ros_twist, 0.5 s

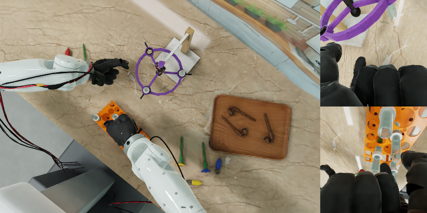R 300 15 115, -22 13 -97, -50 -87 0, 26, tips -28 -116 187, -10 -154 199, -24 -119 109, -11 -114 98, 0 -120 88. L 499 135 103, 71 -71 -5, -6 2 -100, 30, tips -44 132 201, -34 165 195, -32 128 106, -16 126 95, -5 130 83. Camera 352 -123 1292, 9 6 -99, 61 -79 0

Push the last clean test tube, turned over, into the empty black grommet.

right_twist: {linear: {x: -0.005, y: 0.000, z: -0.029}, angular: {x: 0.00, y: 0.00, z: 0.00}}
right_gripper: {position: 0.028}
right_thumb: {thumb_x: 0.000, thumb_y: 0.000, thumb_z: 0.000}
right_index: {index_x: 0.000, index_y: 0.000, index_z: 0.000}
right_middle: {middle_x: 0.000, middle_y: 0.000, middle_z: 0.000}
right_ring: {ring_x: 0.000, ring_y: 0.000, ring_z: 0.000}
right_little: {little_x: 0.000, little_y: 0.000, little_z: 0.000}
left_twist: {linear: {x: 0.000, y: 0.000, z: 0.000}, angular: {x: 0.00, y: 0.00, z: 0.00}}
left_gripper: {position: 0.032}
left_thumb: {thumb_x: 0.000, thumb_y: 0.000, thumb_z: 0.000}
left_index: {index_x: 0.000, index_y: 0.000, index_z: 0.000}
left_middle: {middle_x: 0.000, middle_y: 0.000, middle_z: 0.000}
left_ring: {ring_x: 0.000, ring_y: 0.000, ring_z: 0.000}
left_little: {little_x: 0.000, little_y: 0.000, little_z: 0.000}
